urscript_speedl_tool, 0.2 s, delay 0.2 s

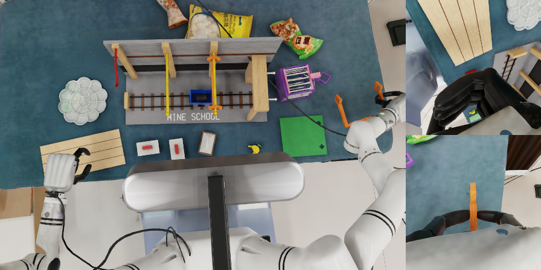R 605 1069 300, -21 76 62, 95 1 31, 9, tips 3 104 111, -13 115 144, -18 70 92, -34 75 80, -51 77 69. L -348 986 72, 49 81 33, 1 -38 92, 28, tips -1 97 118, 17 123 146, 20 69 88, 37 74 78, 53 78 69. Camera 1127, 0 99 15, 100 0 0

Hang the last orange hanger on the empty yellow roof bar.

speedl(in_tool([0.044, -0.253, -0.006, 0.19, 0.69, -0.02]), a=5) # right
rq_move(255) # right
set_thumb([0.000, 0.000, 0.000]) # right
set_index([0.000, 0.000, 0.000]) # right
set_middle([0.000, 0.000, 0.000]) # right
set_ring([0.000, 0.000, 0.000]) # right
set_little([0.000, 0.000, 0.000]) # right
speedl(in_tool([-0.199, 0.033, 0.151, 0.44, -0.47, -0.05]), a=5) # left
rq_move(171) # left
set_thumb([0.000, 0.000, 0.000]) # left
set_index([0.000, 0.000, 0.000]) # left
set_middle([0.000, 0.000, 0.000]) # left
set_ring([0.000, 0.000, 0.000]) # left
set_little([0.000, 0.000, 0.000]) # left
